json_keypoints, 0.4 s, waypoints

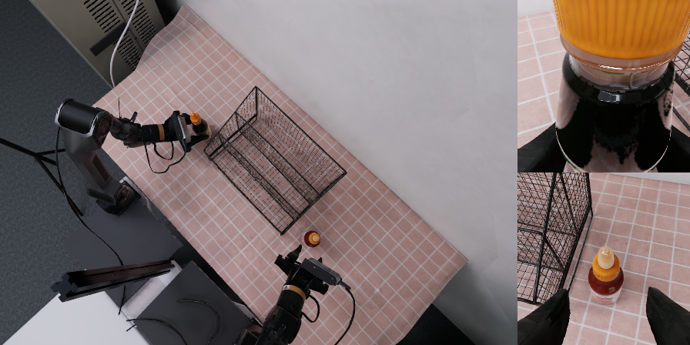R 274 -236 192, 69 15 -71, 22 -98 0, 56. L 338 284 53, 79 -38 -48, -44 -90 0, 55. Camera 195 -129 1066, 16 16 -97, 70 -71 0
{"right": {"points": [190.9, -254.5, 276.2, 265.6, -199.0, 191.5, 282.1, -272.9, 191.5]}, "left": {"points": [243.5, 330.4, 111.5, 321.4, 250.8, 53.3, 354.3, 317.7, 53.6]}}

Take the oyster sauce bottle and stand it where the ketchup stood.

{"right": {"points": [190.9, -254.5, 276.2, 265.5, -198.8, 191.5, 282.1, -273.2, 191.5]}, "left": {"points": [241.6, 328.9, 110.8, 321.8, 254.7, 52.4, 349.0, 309.3, 52.4]}}
